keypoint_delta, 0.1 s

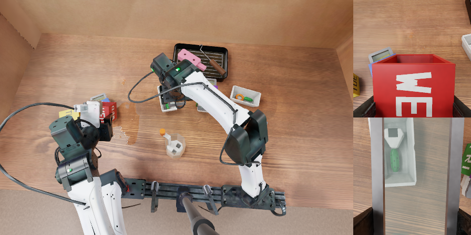R 9 703 361, 1 97 24, 99 -4 14, 70. L -241 638 252, 4 57 82, 100 0 -5, 55. Camera 858, 1 93 37, 100 -1 0

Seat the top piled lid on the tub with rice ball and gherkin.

R485512503537497509455501502 L499502501462500502543500498
